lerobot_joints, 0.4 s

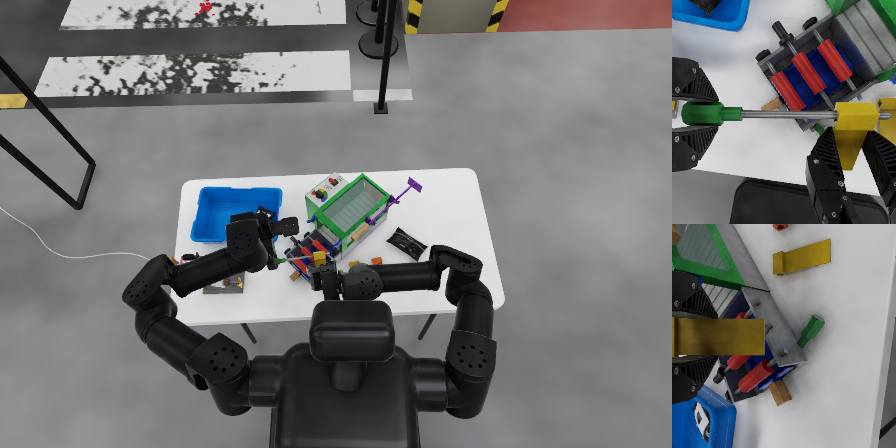R joints -64 -23 88 -118 63 -6 92, 392 77 186, 59 11 -80, -18 98 0, 35. L joints -70 59 -75 -127 -15 78 -93, 395 229 213, 1 -4 -100, -98 -18 0, 24. Camera -93 15 1377, 47 1 -88, 1 -100 -1
{"right_j1.pos": -63.8, "right_j2.pos": -23.0, "right_j3.pos": 88.3, "right_j4.pos": -117.6, "right_j5.pos": 62.9, "right_j6.pos": -5.5, "right_j7.pos": 92.3, "right_grip.pos": 33, "left_j1.pos": -70.3, "left_j2.pos": 58.6, "left_j3.pos": -75.0, "left_j4.pos": -127.1, "left_j5.pos": -15.2, "left_j6.pos": 78.3, "left_j7.pos": -92.8, "left_grip.pos": 22}

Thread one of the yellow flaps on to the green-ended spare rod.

{"right_j1.pos": -65.3, "right_j2.pos": -20.6, "right_j3.pos": 90.0, "right_j4.pos": -116.1, "right_j5.pos": 62.3, "right_j6.pos": -4.0, "right_j7.pos": 92.5, "right_grip.pos": 22, "left_j1.pos": -70.3, "left_j2.pos": 58.6, "left_j3.pos": -75.0, "left_j4.pos": -127.1, "left_j5.pos": -15.3, "left_j6.pos": 78.3, "left_j7.pos": -92.8, "left_grip.pos": 8}
